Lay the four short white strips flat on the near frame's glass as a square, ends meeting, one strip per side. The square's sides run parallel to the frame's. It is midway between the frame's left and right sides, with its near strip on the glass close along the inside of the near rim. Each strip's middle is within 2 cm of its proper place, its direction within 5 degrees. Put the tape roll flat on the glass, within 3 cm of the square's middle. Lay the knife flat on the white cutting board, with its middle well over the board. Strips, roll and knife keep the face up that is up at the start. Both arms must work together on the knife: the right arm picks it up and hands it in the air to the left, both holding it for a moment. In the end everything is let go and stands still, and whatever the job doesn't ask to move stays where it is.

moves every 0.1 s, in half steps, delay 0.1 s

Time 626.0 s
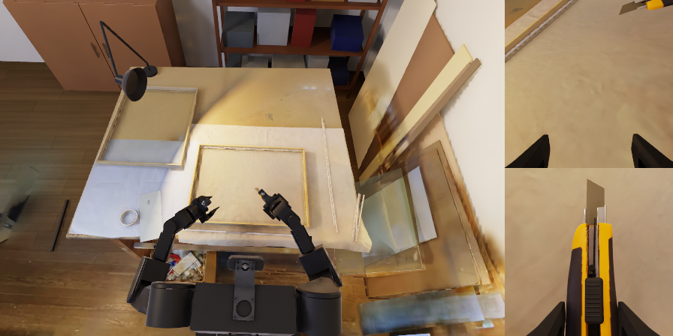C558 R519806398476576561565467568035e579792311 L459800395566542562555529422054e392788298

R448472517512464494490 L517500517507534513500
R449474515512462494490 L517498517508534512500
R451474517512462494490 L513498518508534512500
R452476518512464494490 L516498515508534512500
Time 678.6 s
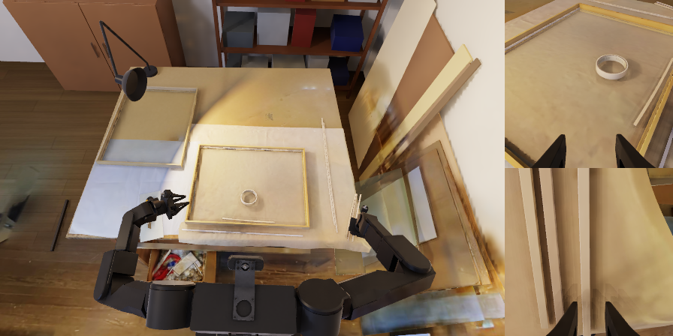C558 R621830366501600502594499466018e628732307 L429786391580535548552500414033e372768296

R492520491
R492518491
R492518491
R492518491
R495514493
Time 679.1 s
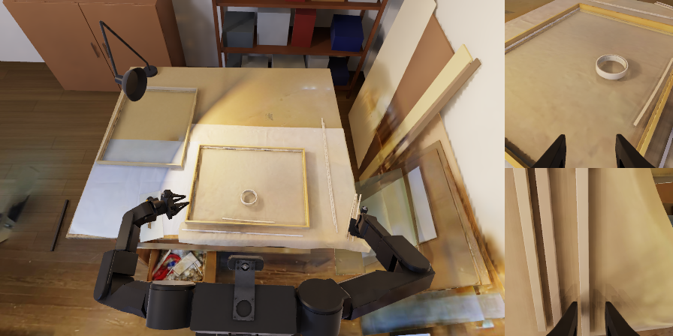C558 R621832365501600501594499466018e627733307 L429786391580535548552500414033e372768296

R497506497
R498506499
R498506499
R498506499499500502481
R498506499499502502481
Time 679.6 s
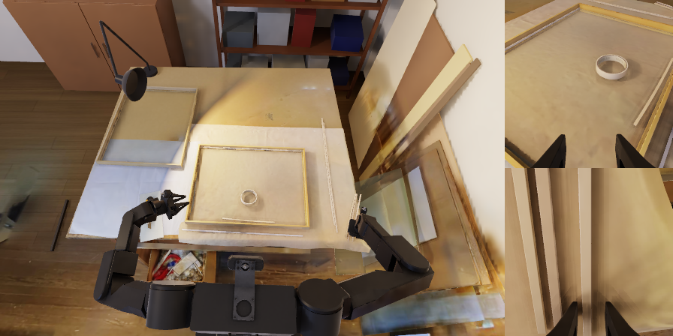C558 R620832365500600501594500467013e627733307 L429786391580535548552500414033e372768296

R504504495498504499493
R498504496
R498504496
R498504496
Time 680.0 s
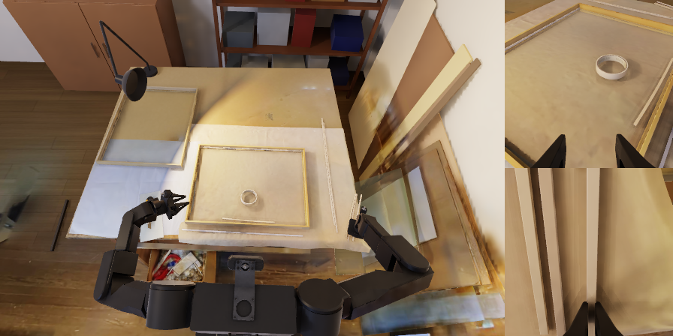C558 R620832365501600501594500467004e627733307 L429786391580535548552500414033e372768296

R498504496
R498504496
R498504496
R498504496
R498504496
R498504496
R498504496
R498504496
R498480496
R498456496
R482422503
R474398513506498502496
R450422524509492505496
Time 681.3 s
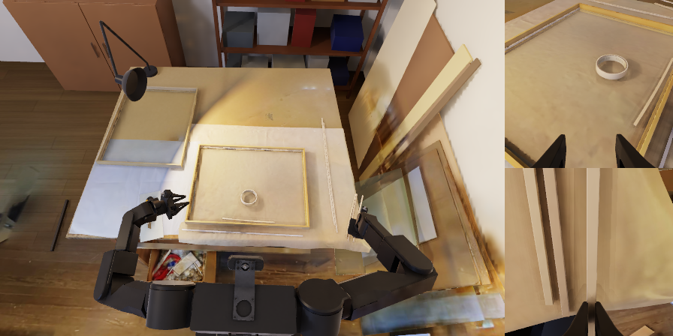C558 R619825363501600497593498465004e628730306 L429786391580535548552500414033e372768296

R427458524508492506496
R417480520505492507496
R406486527505490509496
R405484529507490511496e488526521
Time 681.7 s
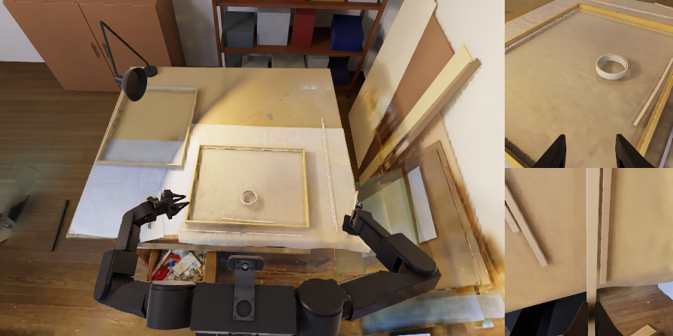C558 R608819364499600498594500467004e629728305 L429786391580535548552500414033e372768296

R411484528508492509496e487528520
R412492519507492508496
R411500508501492508496
R412498511501492508496
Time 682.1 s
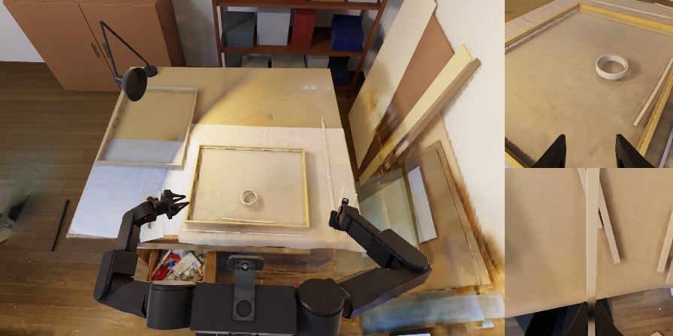C558 R593818369495600502595505470004e626733310 L429786391580535548552500414033e372768296

R412496514504492508496
R413492515504492508496
R412492514502492510496
R413492515504494508496
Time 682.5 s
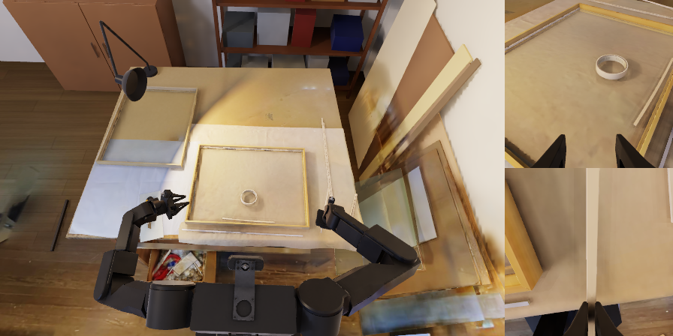C558 R579819371492600502596508473004e622737317 L429786391580535548552500414033e372768296

R414490518504494508496
R412488517502492510496e469534529
R415488516504494508496e467536528
R415492514505494509496
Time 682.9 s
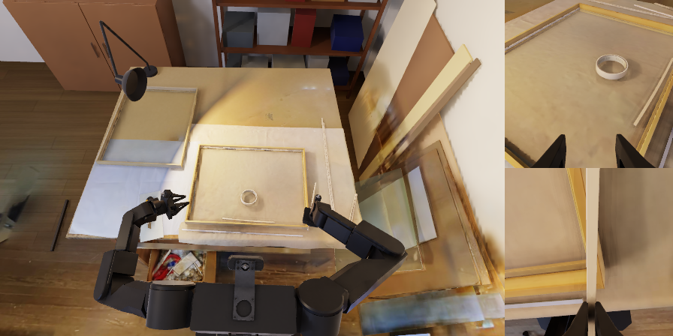C558 R564818374488599503596512476004e616743323 L429786391580535548552500414033e372768296

R414496508502494510496
R417494510501494508496
R416494512501494508496
R419494514502494507496
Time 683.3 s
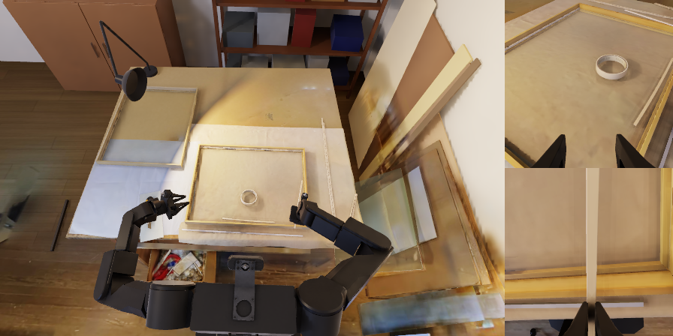C558 R548819376484599503596516479004e608748330 L429786391580535548552500414033e372768296

R422494517502496507496
R428494519503498505496
R428494519502498507496
R427492521502496507496
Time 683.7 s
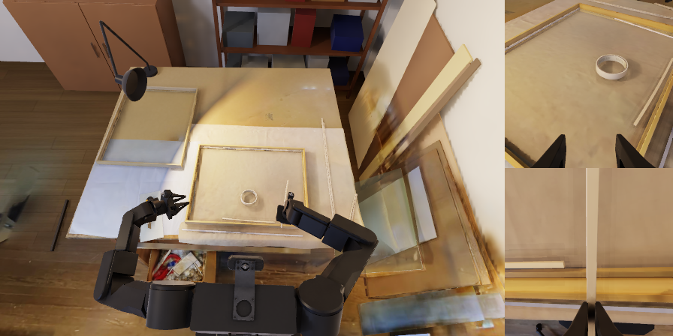C558 R533819377480598503596520483004e599753336 L429786391580535548552500414033e372768296

R426492522502498507496
R427492524503498505496e446524523
R426490525503498505496e446524523
R424492521502498507496
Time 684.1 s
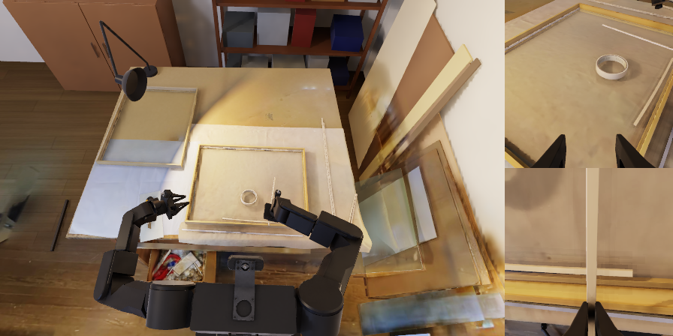C558 R518818381477597504596523486004e589757341 L429786391580535548552500414033e372768296

R427500511499498507496
R431500516501498506496
R429500518501498506496
R428498519501498506496
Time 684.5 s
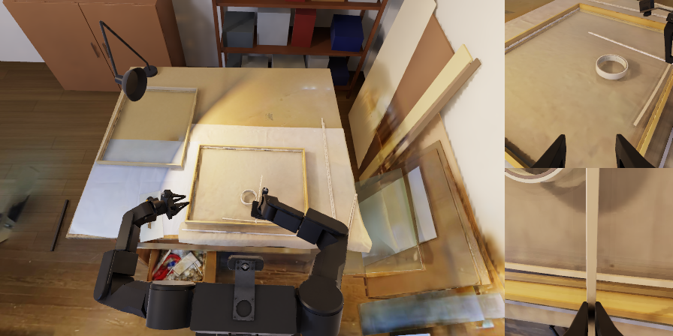C558 R503819383473596503596527489004e578760346 L429786391580535548552500414033e372768296

R428496519502498507496
R431494522503498505496
R431494522501498506496
R430494523501498506496
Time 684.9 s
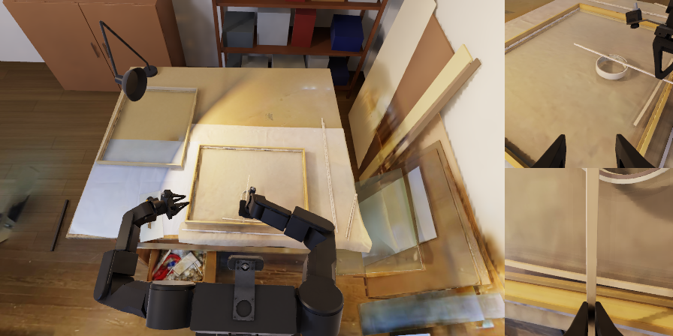C558 R489820384469595502595531492004e566762349 L429786391580535548552500414033e372768296

R429492525503500505496
R431488529503500505496e434504509
R429488528503498505496
R458492517
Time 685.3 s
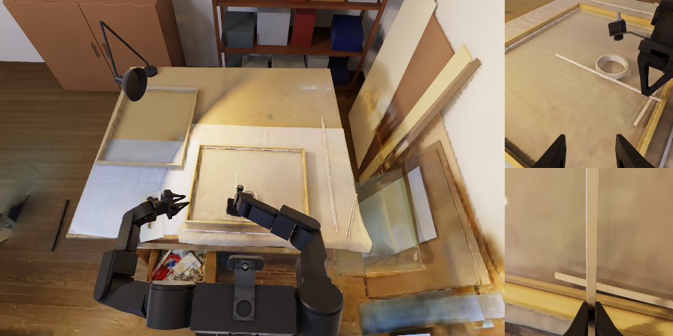C558 R474820387466594502594534495004e554763351 L429786391580535548552500414033e372768296

R467502512499500502496
R469506516500500503496
R465508515
R468496508
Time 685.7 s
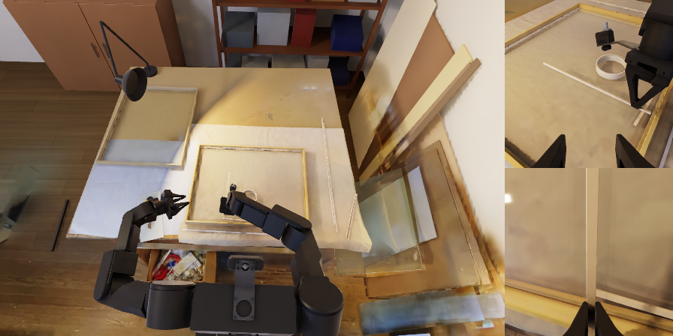C558 R466821389464593501593536496004e546764351 L429786391580535548552500414033e372768296

R483504505
R498512506
R499516504
R494516498
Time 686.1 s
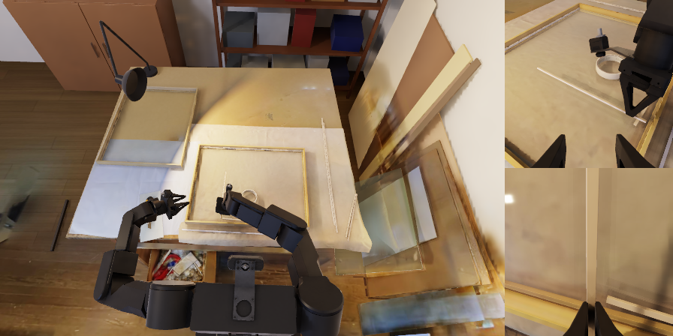C558 R463822390464593502593536496004e542764351 L429786391580535548552500414033e372768296

R489516494
R493514497
R494514498
R494514498
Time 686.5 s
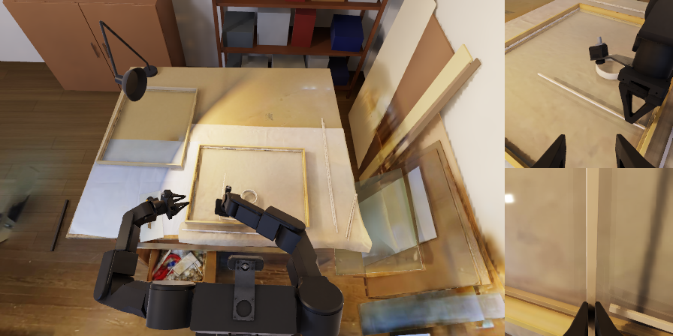C558 R462825389464593502593537496004e540765350 L429786391580535548552500414033e372768296

R497508497
hold
hold
hold
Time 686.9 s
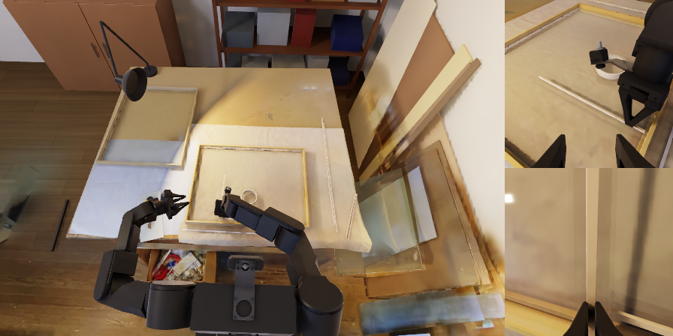C558 R461826388464593502593536496004e540766350 L429786391580535548552500414033e372768296

R499502502
R500504503
R500506503
R499508504
R499510504
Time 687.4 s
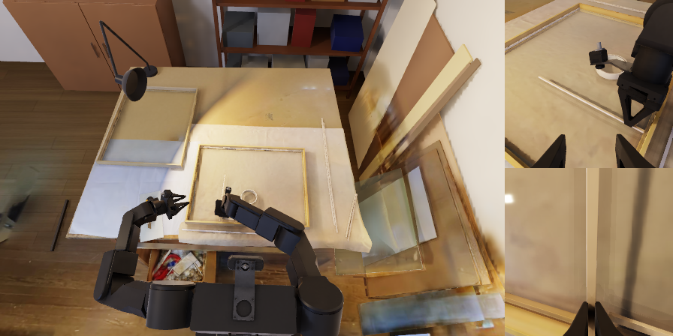C558 R461827389464593502593536496004e540766350 L429786391580535548552500414033e372768296

R499510504
R500510503
R502510504
R499506502
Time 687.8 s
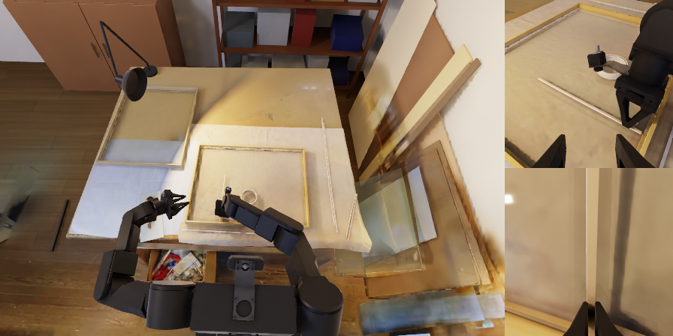C558 R461829389464593502593537496004e539766349 L429786391580535548552500414033e372768296

R499504502
R500504500499502502516
R500504500499500502516
R501504498499502502513
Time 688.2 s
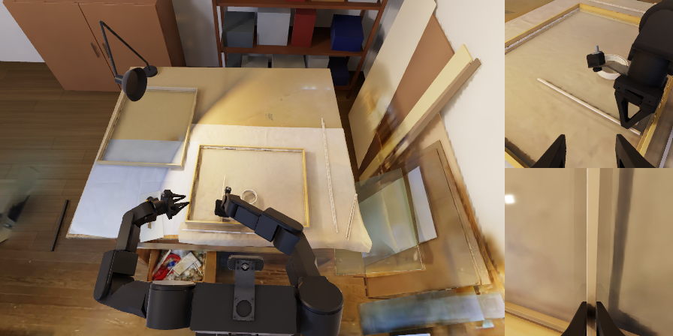C558 R460829390462593502593538497011e539766349 L429786391580535548552500414033e372768296

R510508500
R508508499
R504508498
R504508498
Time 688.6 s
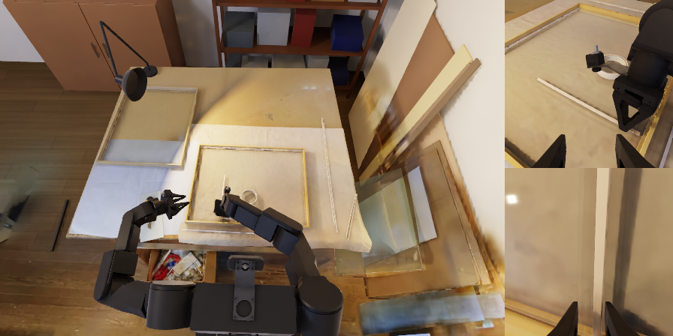C558 R460828390462592502592538497018e538766349 L429786391580535548552500414033e372768296

R504506498
R506506499
R514492498
R522478498
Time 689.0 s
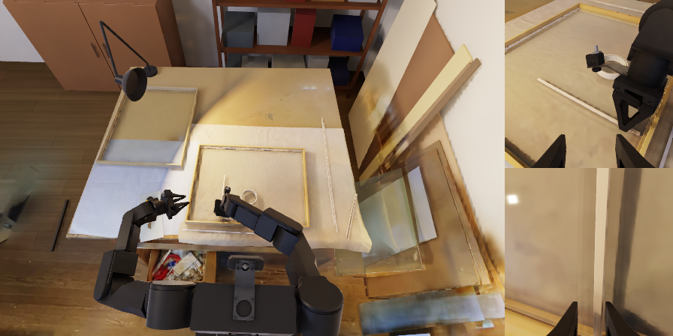C558 R460828390462592502592538496018e539766349 L429786391580535548552500414033e372768296

R540458499
R544438502
R544428502507494503511e567472515
R546430501507494503511
